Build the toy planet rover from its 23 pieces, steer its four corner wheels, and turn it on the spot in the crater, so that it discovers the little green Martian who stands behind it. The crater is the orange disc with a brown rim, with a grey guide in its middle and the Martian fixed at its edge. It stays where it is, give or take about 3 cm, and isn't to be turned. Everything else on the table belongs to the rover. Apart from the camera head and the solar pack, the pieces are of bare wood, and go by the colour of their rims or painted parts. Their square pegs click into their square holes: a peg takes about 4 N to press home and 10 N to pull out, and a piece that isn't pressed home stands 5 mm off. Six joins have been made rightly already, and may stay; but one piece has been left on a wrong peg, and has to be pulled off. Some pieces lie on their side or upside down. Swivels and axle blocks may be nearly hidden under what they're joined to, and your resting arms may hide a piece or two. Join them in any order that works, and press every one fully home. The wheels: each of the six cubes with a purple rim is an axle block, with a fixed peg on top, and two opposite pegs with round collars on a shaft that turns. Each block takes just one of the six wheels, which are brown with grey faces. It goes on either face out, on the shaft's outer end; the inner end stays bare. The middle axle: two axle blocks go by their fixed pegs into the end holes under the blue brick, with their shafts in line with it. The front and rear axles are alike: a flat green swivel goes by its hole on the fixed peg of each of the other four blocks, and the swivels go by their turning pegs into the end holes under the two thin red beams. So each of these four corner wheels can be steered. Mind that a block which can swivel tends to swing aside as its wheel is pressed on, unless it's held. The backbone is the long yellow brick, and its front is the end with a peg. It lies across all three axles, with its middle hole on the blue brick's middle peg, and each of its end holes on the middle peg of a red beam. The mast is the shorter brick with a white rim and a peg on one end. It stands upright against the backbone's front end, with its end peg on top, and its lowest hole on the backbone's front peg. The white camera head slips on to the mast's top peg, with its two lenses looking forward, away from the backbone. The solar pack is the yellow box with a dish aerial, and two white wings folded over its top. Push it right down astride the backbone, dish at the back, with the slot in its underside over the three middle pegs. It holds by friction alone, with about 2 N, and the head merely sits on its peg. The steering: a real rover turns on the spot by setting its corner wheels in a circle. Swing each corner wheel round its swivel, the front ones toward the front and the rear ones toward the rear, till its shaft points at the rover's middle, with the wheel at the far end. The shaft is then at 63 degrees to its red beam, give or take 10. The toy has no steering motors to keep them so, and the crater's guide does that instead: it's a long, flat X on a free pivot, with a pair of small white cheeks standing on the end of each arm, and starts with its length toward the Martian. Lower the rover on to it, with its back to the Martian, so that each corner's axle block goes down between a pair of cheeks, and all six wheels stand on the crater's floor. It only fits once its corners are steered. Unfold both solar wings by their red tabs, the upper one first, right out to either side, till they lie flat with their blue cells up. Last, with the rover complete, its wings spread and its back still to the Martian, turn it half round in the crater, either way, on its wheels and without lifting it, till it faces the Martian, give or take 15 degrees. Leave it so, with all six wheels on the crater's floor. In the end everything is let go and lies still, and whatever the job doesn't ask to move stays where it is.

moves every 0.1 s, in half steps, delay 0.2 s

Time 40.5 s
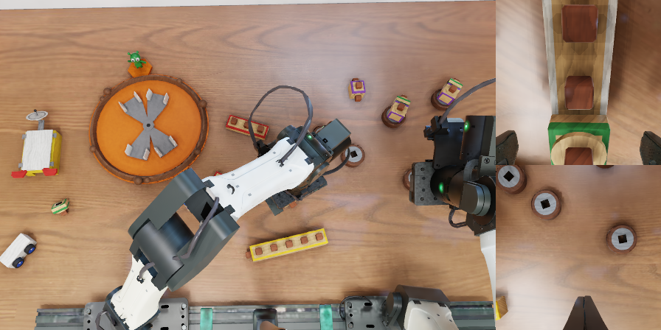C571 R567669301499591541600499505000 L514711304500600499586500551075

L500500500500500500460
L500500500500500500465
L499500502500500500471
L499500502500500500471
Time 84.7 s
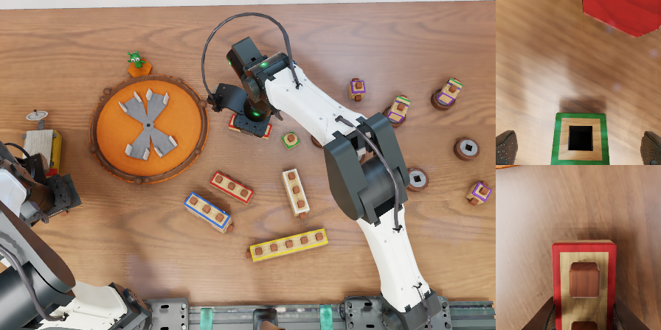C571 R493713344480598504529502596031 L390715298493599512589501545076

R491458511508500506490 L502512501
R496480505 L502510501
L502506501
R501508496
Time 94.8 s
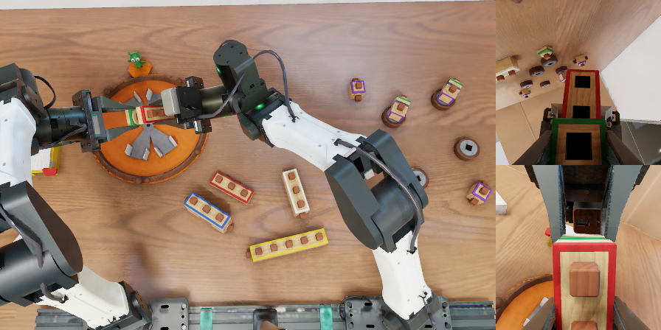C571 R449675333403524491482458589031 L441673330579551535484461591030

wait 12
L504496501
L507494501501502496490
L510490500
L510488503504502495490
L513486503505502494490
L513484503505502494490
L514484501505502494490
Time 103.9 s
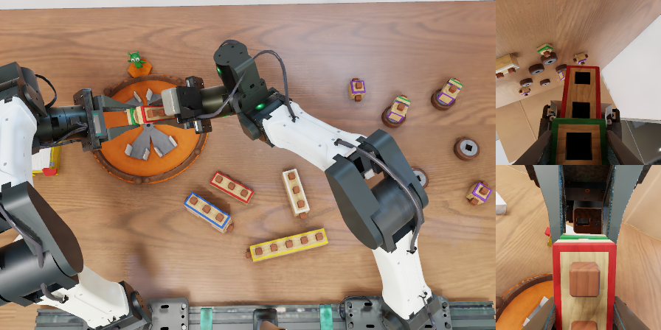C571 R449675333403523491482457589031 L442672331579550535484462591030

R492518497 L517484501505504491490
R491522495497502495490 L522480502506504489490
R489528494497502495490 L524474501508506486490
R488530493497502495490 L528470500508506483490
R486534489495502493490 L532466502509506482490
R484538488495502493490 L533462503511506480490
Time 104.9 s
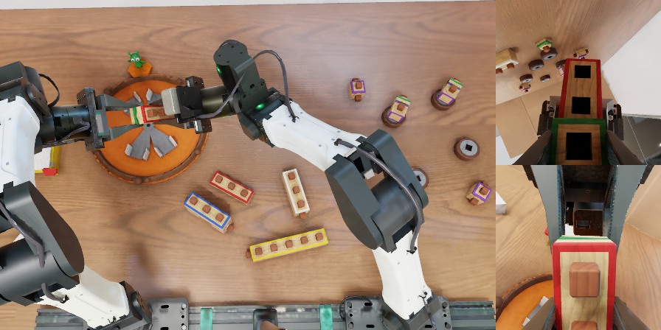C571 R449675334403524492482458589031 L443671331581548534485462591030

R476560481493502489490 L551440500514510473490
R475564480493502487490 L555436498515510471490
R473566479493502487490 L558432500516510470490
R472568478493502487490 L562428498515512468490
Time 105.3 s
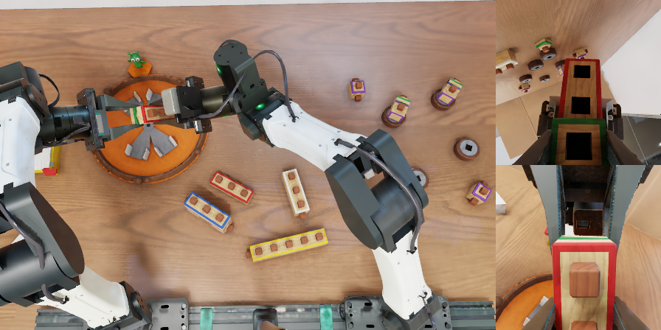C571 R449675334403524492482458589031 L443671331581548535484461591030

R472568478493502487490 L561428497515512468490
R473568476493502487490 L558428498515512468490
R472568478493502487490 L558428498515512468490
R473570476493502487490 L558430498515512468490
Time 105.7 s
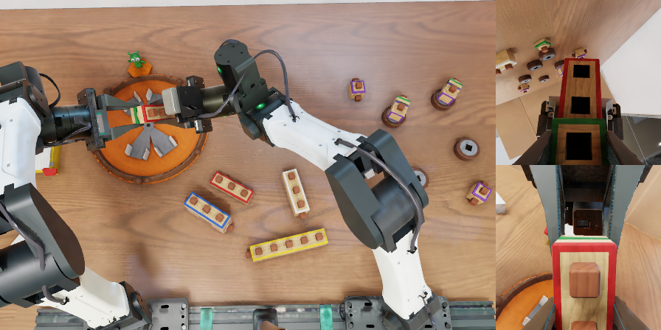C571 R449675334403524492482458589031 L443671331580548535484461591030

R473568476493502487490 L558428498515512468490
R473568476493502487490 L558430498515512468490
R471568475491502485490 L558428498515512468490
R471568475493502487490 L558428498515512468490
R473562479493502487490 L552436498515510471490
R476556481493502489490 L548442497513510474490
R481546485495502491490 L540454498509508479490
R486536489495502493490 L530466498508506483490
R489524491497500495490 L521476499506504489490
R494514495497500498490 L513488500502502494490
R495508496 L508494499501502496490
R497504500500500500490 L504500498498500499490
R497504500 L504500498
R497504500 L505500497
R497504500 L505500497498502499521
R497506500 L505500497498502499521
R497504500 L504500498498502499517
R497504500
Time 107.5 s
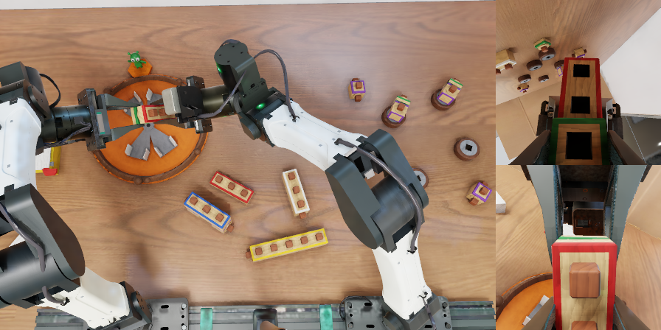C571 R449675334403524492482458589031 L444671331581548535484461591050

R497504500
R497504500
R497504500
R497504500
R497504500
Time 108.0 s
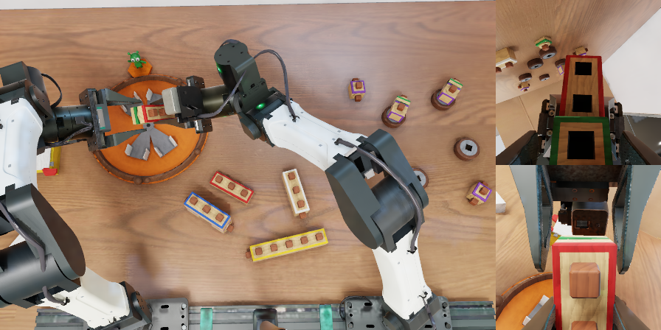C571 R449675334403524492482458589031 L444671330581548534484461591050

R497504498
R498502499
hold
L487494497
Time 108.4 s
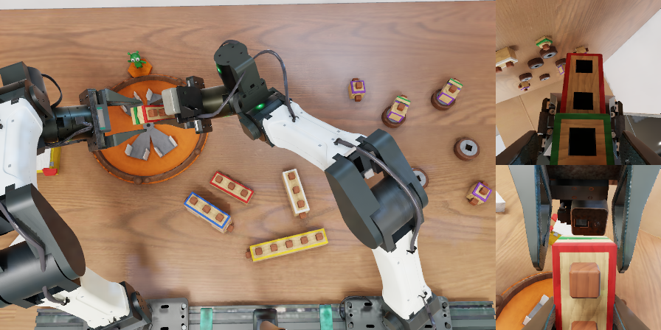C571 R449675334403524492482458589031 L444671330581548534484461591050

L475488493
L459478488506502505500
L446476485511504509500
R510512516487512490490 L460488473522516527500
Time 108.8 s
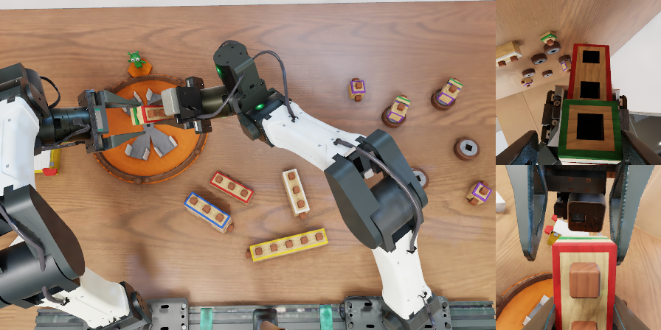C571 R449675334403524492482458589031 L443668328582548532484464592050

R520524533476524481490 L477502464531530545500
R545540559461544469490 L497514449540546565500
R565544579451560462490 L508514438549556580500
R592546590448576456490 L509520431550562588500
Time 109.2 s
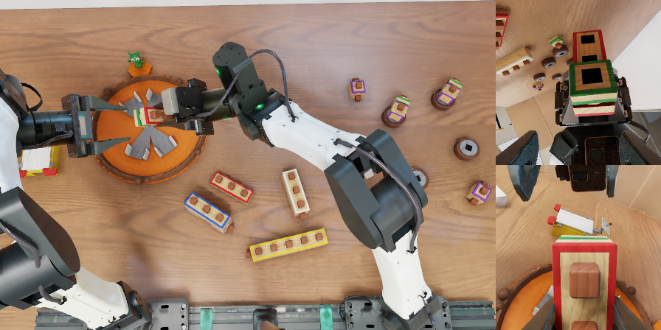C571 R451681334406534496485471595031 L438666323578555530499453588050

R611538598450584453490 L503532431545564592500
R629530585453588450490 L487538433541564594500
R640514575460590451490 L476538437540562595500
R655502559465590447490 L465534441538562597500
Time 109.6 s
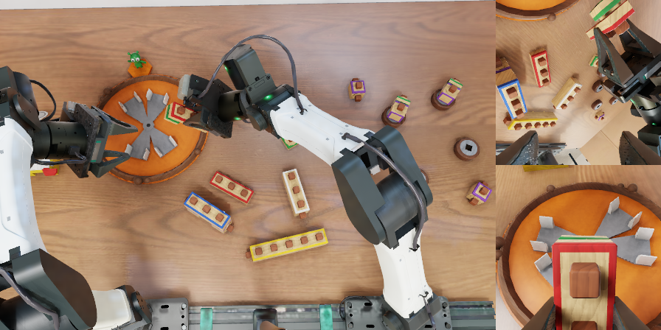C571 R467697342424564511518505598031 L442666313559577527548441565050

R666488548471590446490 L457528445537562598500
R671468536479588445490 L447522451534560599500
R675456524482584445490 L441518456531556599500
R643450519493570454490 L442514464524546588500
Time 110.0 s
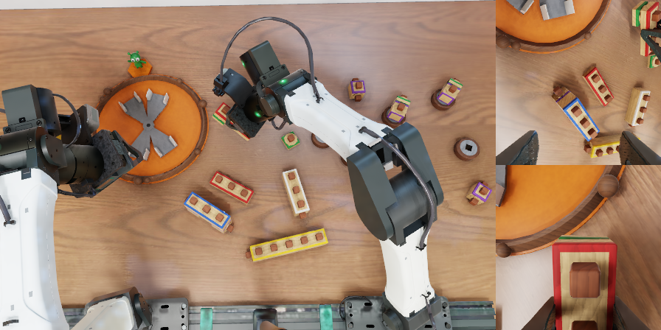C571 R491705343459590515561515578031 L440668304530590533587460529050

R615448519502554466490 L446512472519536576500
R572468519508536481490 L456512485507520552500
R543490516510522490490 L465512493501508534500
R527498514511512496490 L475490490498502522500
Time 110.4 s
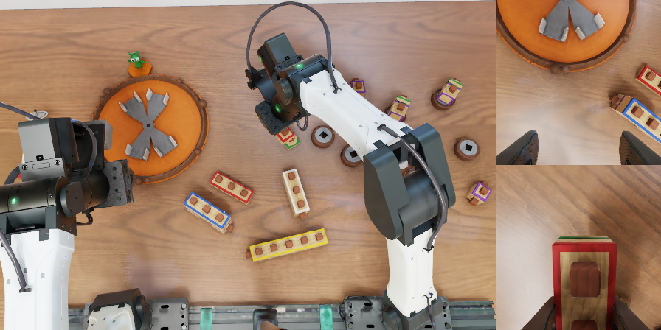C571 R509704343485598514582504557031 L435668299506590543600492504050

R524508501505508497490 L481468485499500514500
R522502497502506497490 L491458505505500517500
R521494499 L497450539515500520500
R520490498 L516488579520500523500
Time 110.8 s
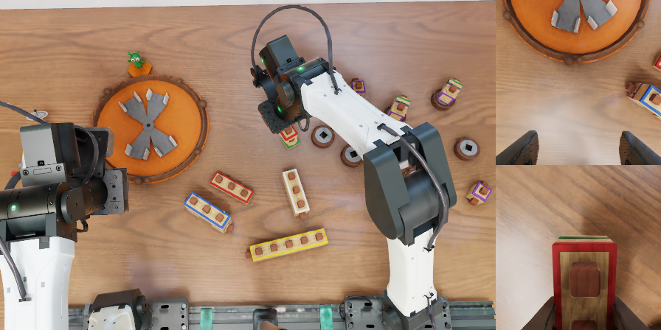C571 R509706344487597518584501554031 L434666297502591541600497501050

R520490498 L531520616524496524500
R520490498 L552550618524492521500
R518490499 L565576602521488519500
R517486501 L581580582524486514500
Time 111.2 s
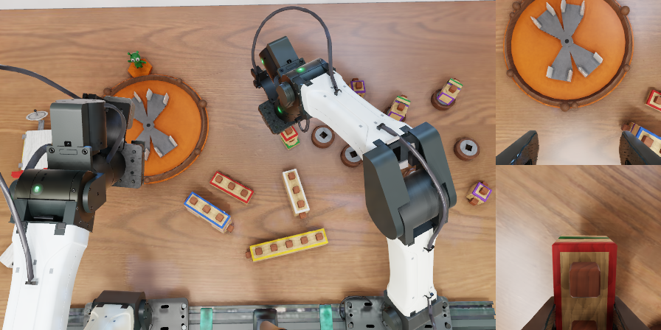C571 R510707344488598518584501554031 L444664315499583556599507491050

R512482504 L592578568527484511500
R505482504 L602576542530482504500
R500488500 L607574526533482500500
L608572499535482492500
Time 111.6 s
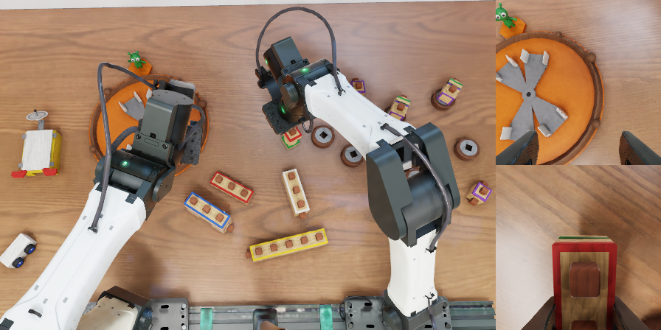C571 R512705345488597519585500553031 L466675330501571570599511488050

L607568480536482487500
L600566451533482480500
L594562436533482475500
L577558416532484469500
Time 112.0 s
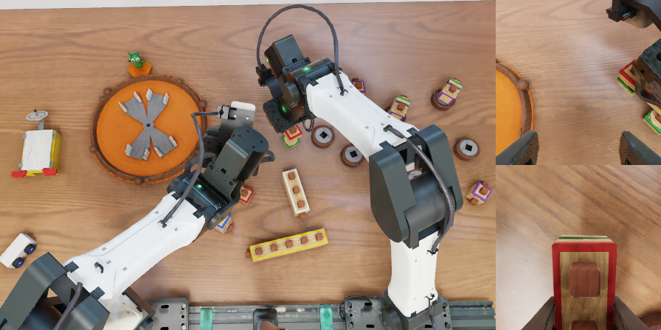C571 R512705345488597520585500552031 L493684328511555583599503485050

L565554406531484464500
L539552431523482467500
L520548465516482470500
L496540515512480482500
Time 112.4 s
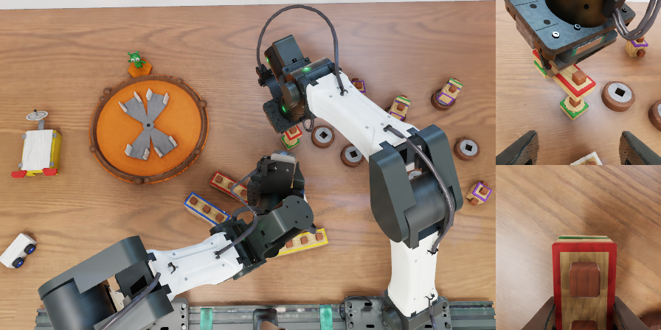C571 R512705345488597520585500552031 L514692312526537589596484479050

L485538542506482492500
L481528536503486500500
L485510526503488500500
L494496513504494498500
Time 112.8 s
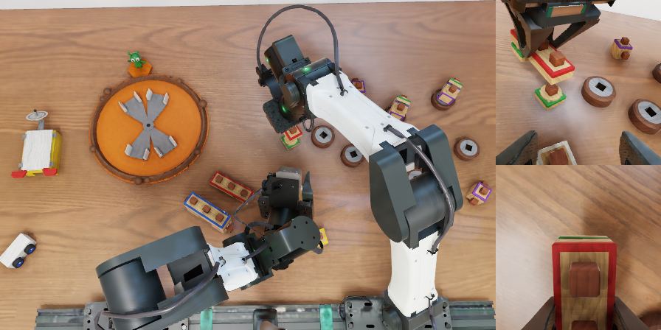C571 R512705345488597520585500552031 L515699315523532592596478483050

L496494512504494498500
L494496511504494498500
L494496511504494498500
L493498509503494500500
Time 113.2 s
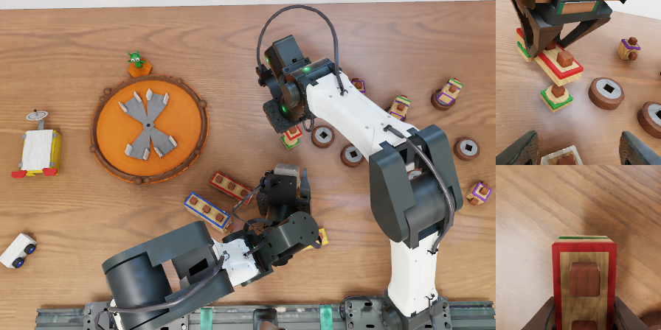C571 R512705345488597520585500552031 L515698315524531592596477483050

L492498507502494501500
L493498505
L495498503
L494502501
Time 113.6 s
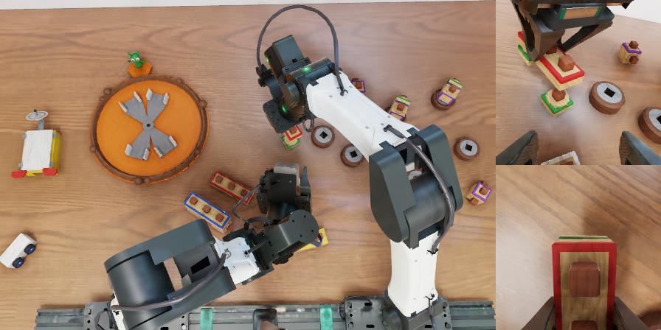C571 R512705345488597519585500552031 L515698316522530593596476484050

hold
hold
hold
hold
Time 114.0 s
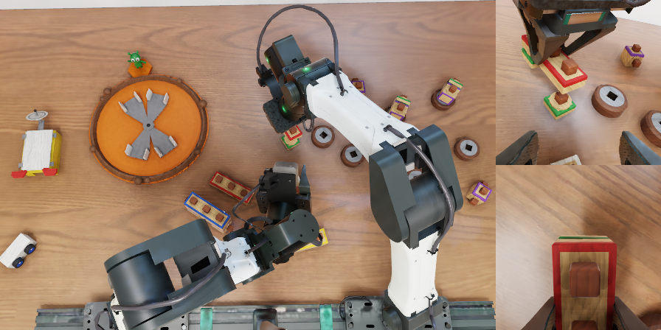C571 R512705345488597519585500552031 L514698317521530593596477486050

R500510503502498501490
R501518506
R499522504502496501490
R497522508
R499520504
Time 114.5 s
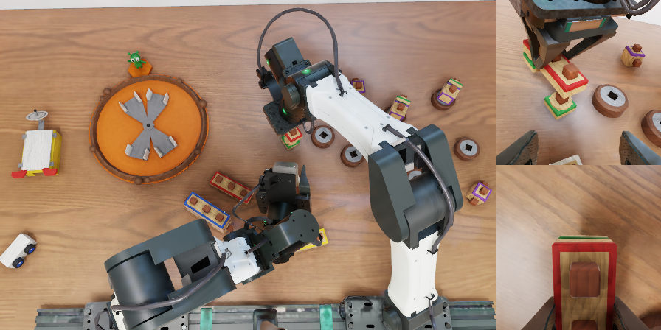C571 R512706344488597520585500552031 L514698316521530593596477486050

R499516504
R499516504
R498514506
R498514506
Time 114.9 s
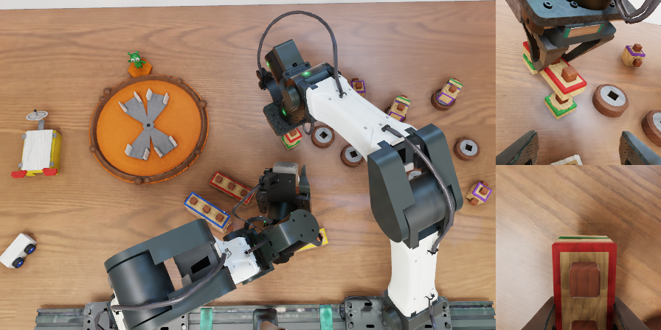C571 R512707344488597520585500552031 L514698316521530593596477486050

R500514503
R502514501
R503514500
R503512500
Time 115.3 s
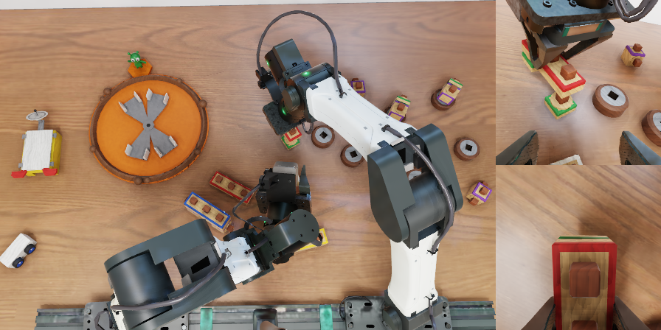C571 R512707345487597521584499554031 L514698316521530593596477486050

R503508500
R502504501
hold
hold
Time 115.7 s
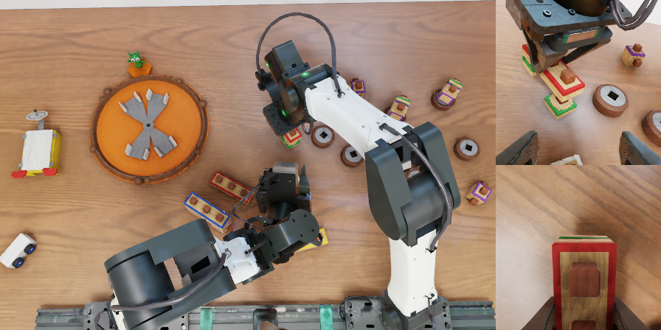C571 R512709345488597520584499554031 L514698316521530593596477486050

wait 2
R499502502
R499506502
R499508502
R500510500
R500508497
R501506496
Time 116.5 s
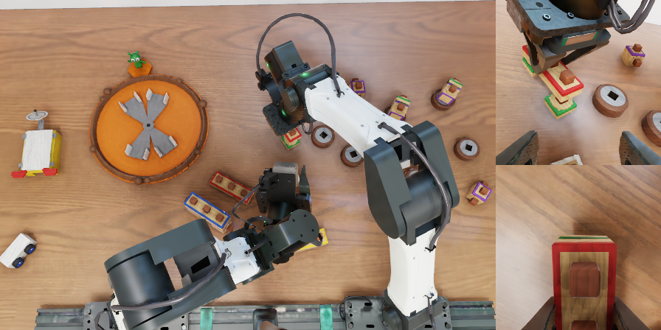C571 R512710346488597521584499554031 L514698316521530593596477486050

R501504496
R501502496
R500502497
R500502497
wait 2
R500504497
R501504498
R501506498
R500506500
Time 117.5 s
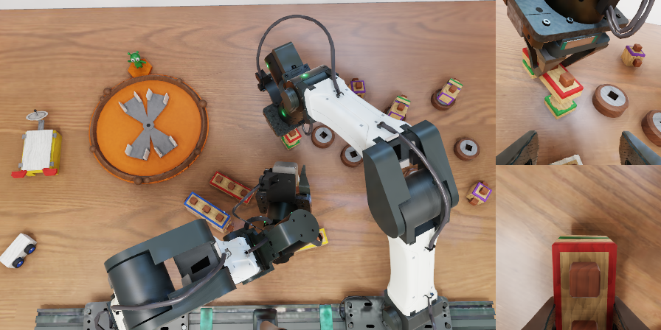C571 R512711345488597520584499554031 L514698316521530593596477486050

R500506500
R500506500
R500506500
hold
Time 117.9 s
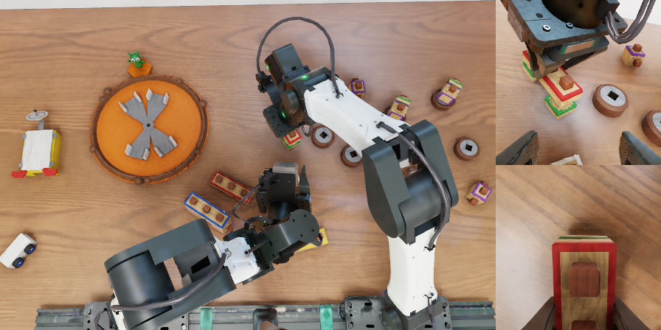C571 R512711345488597520584499554031 L514698316521530593596477486050

hold
hold
hold
R500504500
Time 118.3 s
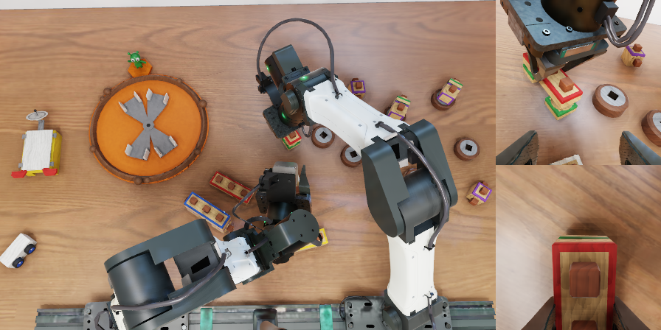C571 R512712345488597520584499554031 L514698316521530593596477486050

R501508498
R502512494
R503514492
R506518489496500499490
R507520488494500498490
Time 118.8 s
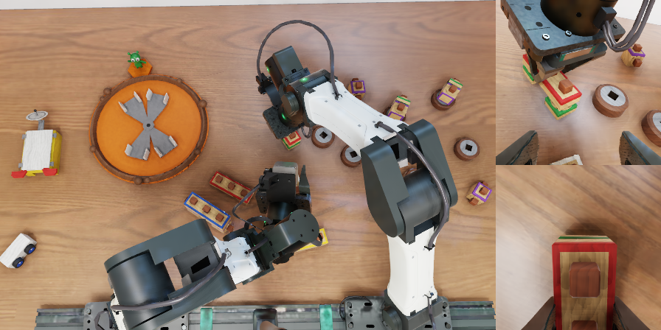C571 R512713345487597521584499554031 L514698316521530593596477486050

R507522485492500497490
R508528483491500495490
R509534482491500495490
R512538479489500494490
R511542476489500494490
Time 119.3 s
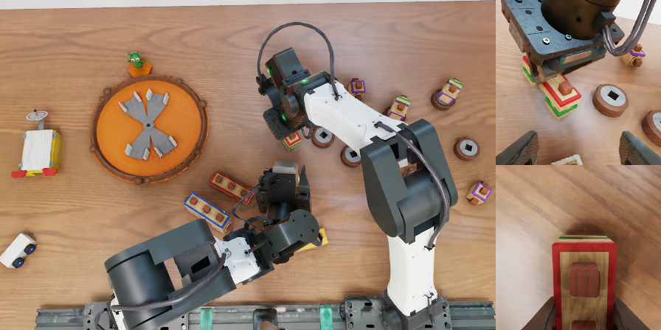C571 R512714345487597521584500554031 L514698316521530593596477486050

R513546474488500493490
R514550473487500494490
R515554471485500493490
R515554471485500493490
R515554471485500493490
R515554471485500493490
R514554473485500493490
R514554473485500493490
R514554473485500493490
R514554473486500492490
R514554473485500493490
R513546474488500493490
R511540480489500494490
R508528486492500497490
R503516492496500499490
R501510496498500499490
R500504500
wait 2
R500504500500500500524
R500504500500500500524
R501504498498500499520
hold
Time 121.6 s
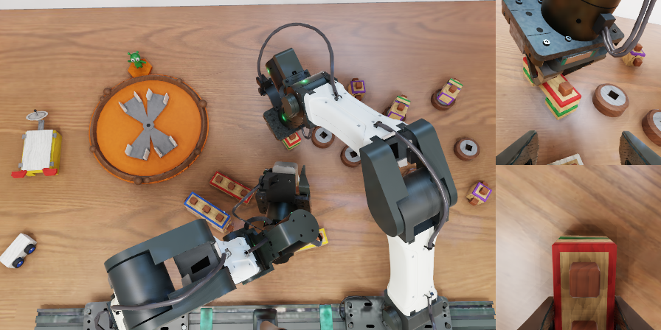C571 R512714345487597521584500554053 L514698316521530593596477486050

hold
R500496500
R501484498 L510486497498506509519
R502474497 L520474498494514518519
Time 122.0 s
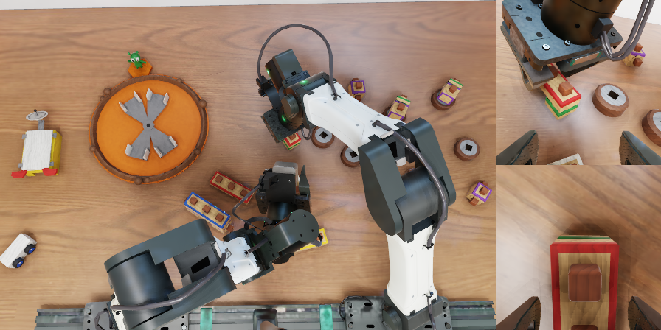C571 R512715345488597520584500554054 L514698316521530593596477486050

R504456495 L535448492489528530516
R501438498 L556412491488540531507
R499426504509500505500 L565418480481554536500
R496414512514500508500 L562442467476564543500
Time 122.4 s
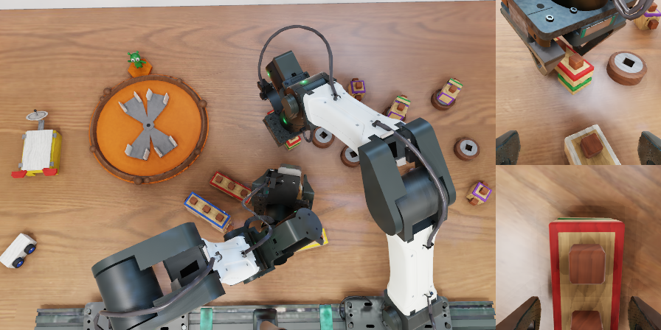C571 R514716341491599514584500554054 L514701313520547586597499478075

R494424518515500507500 L548470449470574548500
R494438518512500507500 L541478438464580548500
R492450517512500507500 L531468422459586542500
R492452517511500506500 L526458413455588534500
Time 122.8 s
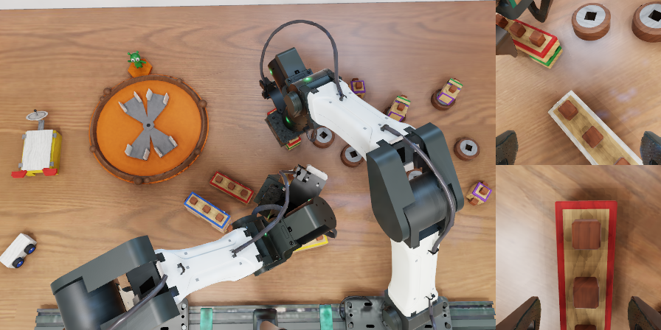C571 R515711340490598515584500554054 L515702304523574564581521445075

R491452518512500507500 L513464403454588522500
R491452518512500507500 L507478398452586516500
R492458517511500506500 L502496410458572505500
R494472513508500503500 L509504428464558497500
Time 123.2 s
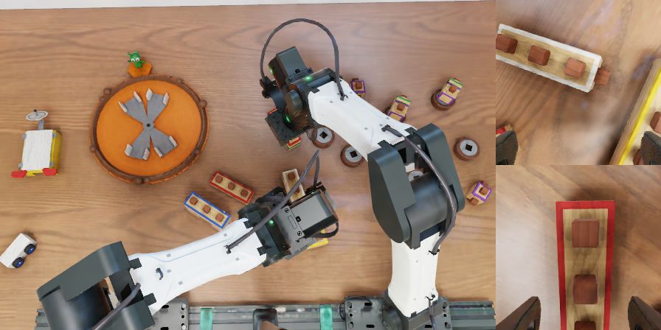C571 R514709341489598517584500554054 L511704287518594527546516413075

R498488506 L515494458479538491500
L510492477489522491500
R501504498 L509490492495512493500
L505490497498506496500
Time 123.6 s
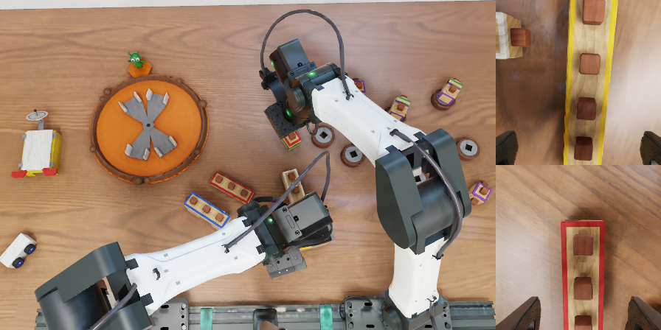C571 R513705343487597520584500554054 L511705278522597508526502403075

L504490501501504496500
L506490502
L505490504
L505490504
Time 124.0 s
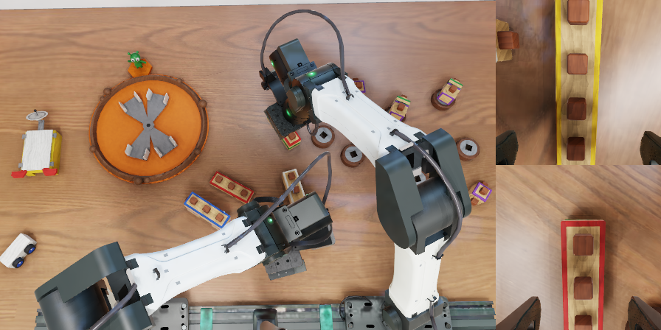C571 R513705343487597520584500554054 L511705277522597507524501403075

L505490504
L504490501
L503492502
L503494502
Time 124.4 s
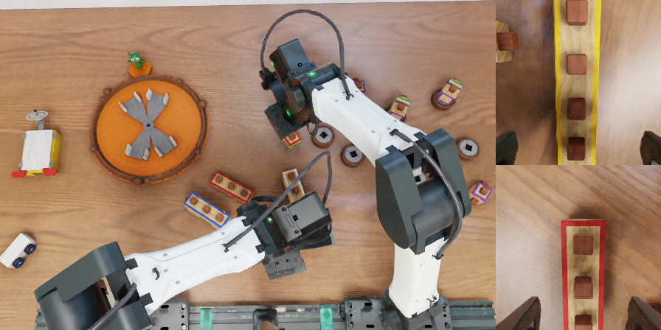C571 R513705343487597520584500554054 L511705277523597506523501403075

hold
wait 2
L506508502
L509518505
L512536504500500500500
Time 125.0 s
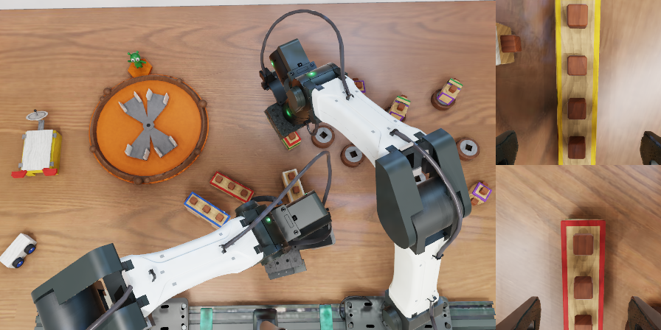C571 R513705343487597520584500554054 L512704278524597507523501403075

L510556503499500502500
L502574497497500508500
L498578493494500511500
L496566492494500511500
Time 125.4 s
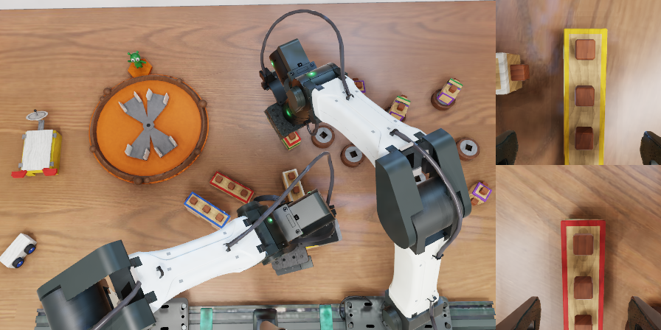C571 R513705343487597520584500554054 L516707280530595510523503403075

L495556491495500509500
L492542488495500509500
L489532488495500509500
L489528488495500509500
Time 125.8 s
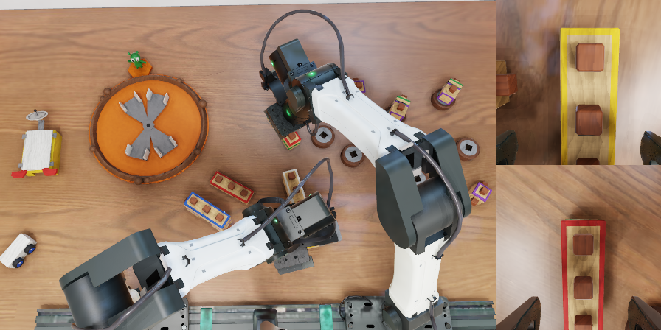C571 R513705343487597520584500554054 L517713281529595510523503403075

L489526488495500509500
L489526488495500509500
L489526488495500509500
L490522490497500508500
L492514494
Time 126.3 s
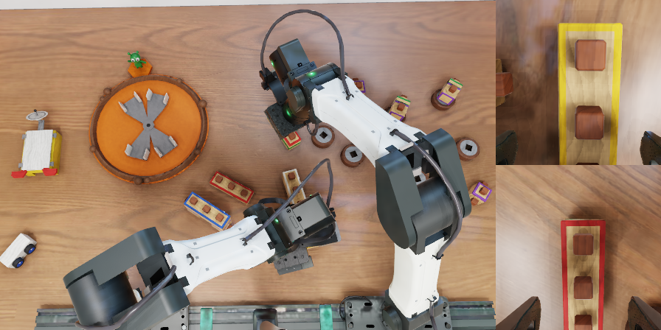C571 R513705343487597520584500554054 L517715281527596509523502403075

L497506495
hold
hold
hold
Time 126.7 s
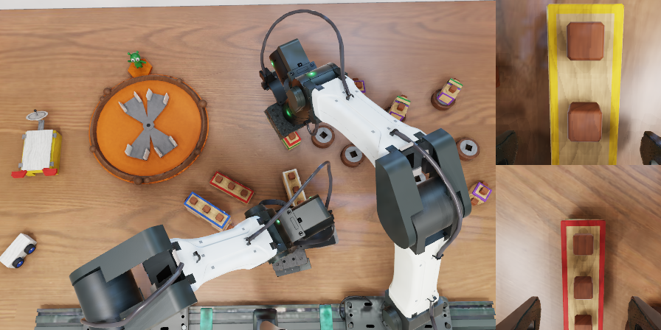C571 R513705343487597520584500554054 L516717280526596508523502403075

hold
L499502502500498500460
L499502502500498500460
L499500502500500500460
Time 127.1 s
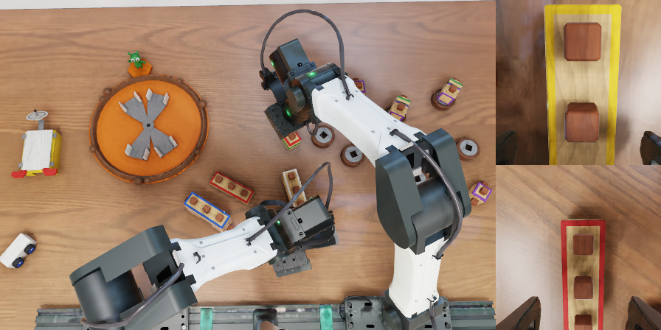C571 R513705343487597520584500554054 L516717279525596508523502403054

L500500503500500500464
L500500503501500498470
L500500503501500498470
L500500503500500500470
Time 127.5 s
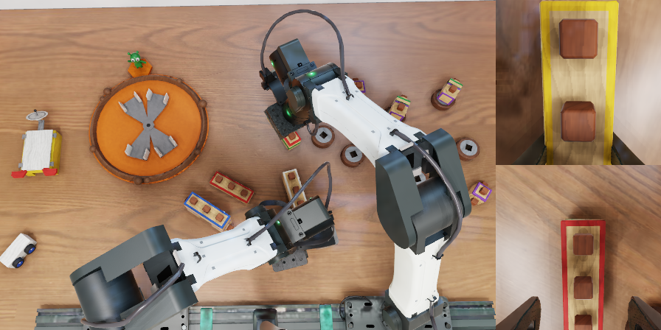C571 R513705343487597520584500554054 L516717279525596507523501403031

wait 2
R508474493 L500488503
R517450488 L500478503
R547418479505500507500 L504448508501498498490
R571384477512500514500 L504420514
R602374455515500520500 L508390547506482492490
